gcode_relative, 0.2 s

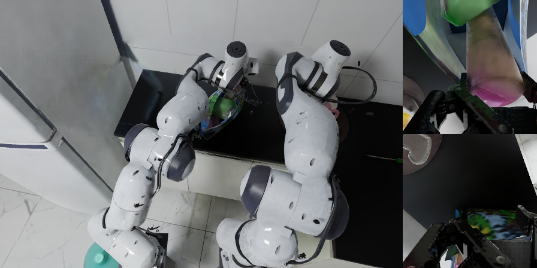R 527 -367 296, 17 19 -97, -77 64 -1, 64. L 719 -198 224, 42 -13 -90, 69 69 22, 67. Camera -121 -50 1087, 53 2 -85, 2 -100 -1

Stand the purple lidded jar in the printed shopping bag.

T1 G91 G1 X0.0 Y0.0 Z0.0 A0.0 B0.0 C0.0 S64.2
T2 G91 G1 X-0.1 Y0.0 Z0.9 A0.1 B0.1 C0.1 S83.4
